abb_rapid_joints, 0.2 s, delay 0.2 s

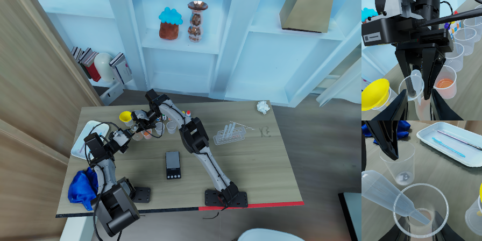R joints 40 151 134 -61 -61 -76, 315 227 78, -49 73 -48, 84 55 -1, 26. L joints 35 57 20 -6 60 59, 267 240 136, 80 -50 -34, -60 -73 -32, 25. Camera -105 -13 987, 47 1 -88, 4 -100 1
T_ROB_R: MoveAbsJ [40.1,151.5,134.2,-61.0,-60.7,-75.7], vmax, fine, tool0;
T_ROB_R: g_MoveTo 25.6;
T_ROB_L: MoveAbsJ [35.4,57.0,20.0,-5.8,60.3,59.1], vmax, fine, tool0;
T_ROB_L: g_MoveTo 25.4;

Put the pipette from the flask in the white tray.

T_ROB_R: g_MoveTo 20.0;
T_ROB_L: MoveAbsJ [30.2,61.1,20.0,3.6,56.0,53.6], vmax, fine, tool0;
T_ROB_L: g_MoveTo 25.9;
